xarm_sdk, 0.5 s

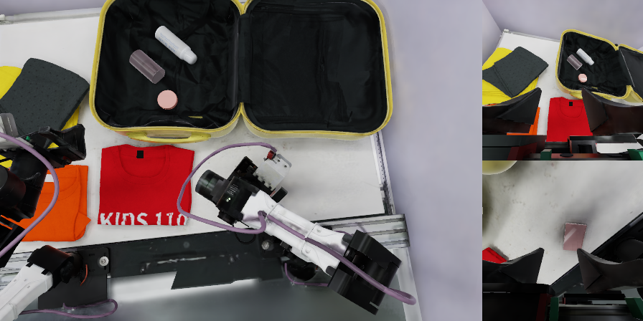R 143 -194 61, 33 -34 -88, -74 -68 -2, 74. L 294 207 254, 96 -7 -28, -1 -97 23, 91. Camera 66 -159 885, 20 -2 -98, -10 -100 0
right.set_servo_cartesian([142.9, -194.1, 61.2, -178.7, -28.4, -48.1])
right.set_gripper_position(693)
left.set_servo_cartesian([294.2, 206.6, 253.5, 141.2, -68.9, 36.4])
left.set_gripper_position(850)

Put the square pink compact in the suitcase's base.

right.set_servo_cartesian([125.7, -217.0, 58.8, -180.3, -30.0, -51.3])
right.set_gripper_position(698)
left.set_servo_cartesian([294.2, 206.6, 253.7, 141.2, -68.9, 36.4])
